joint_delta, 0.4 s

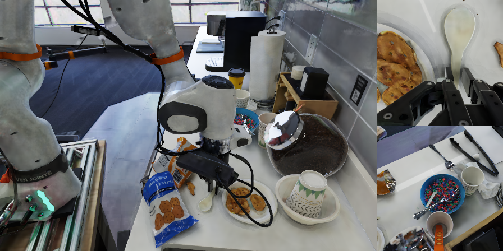R joints -4 21 -4 -144 8 166 -63, 448 -78 13, 0 -1 -100, -73 69 0, 19. Camera 295 -525 557, 15 82 -56, 98 -21 -4

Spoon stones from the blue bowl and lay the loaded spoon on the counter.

R487470519496521481498481
